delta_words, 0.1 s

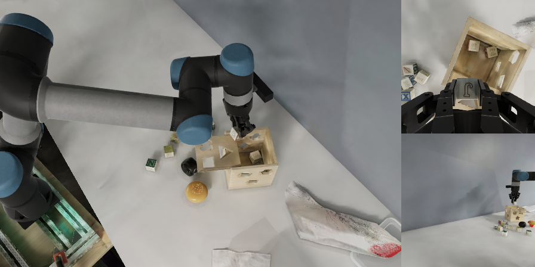R 113 881 574, 10 99 -2, 49 -7 -87, 28. Camera 1089, 0 85 53, 100 0 0

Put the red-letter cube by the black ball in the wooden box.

R right 50 down 13 near 24 ccw 13 tipleft 6 close 16
